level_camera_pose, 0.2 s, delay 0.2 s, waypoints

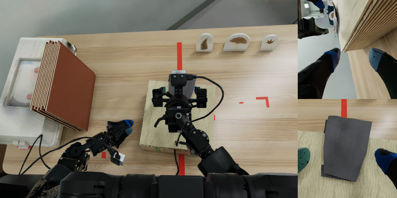R 20 799 356, 6 67 74, 100 -3 -5, 94. L -150 838 247, 80 26 54, -21 97 -15, 44. Camera 928, -10 92 38, 99 11 0
R505700339506567574600497495094 L463709312580526554479597485044

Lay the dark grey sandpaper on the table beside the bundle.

R505699339505567574600497496095 L463711312582526552478597487044
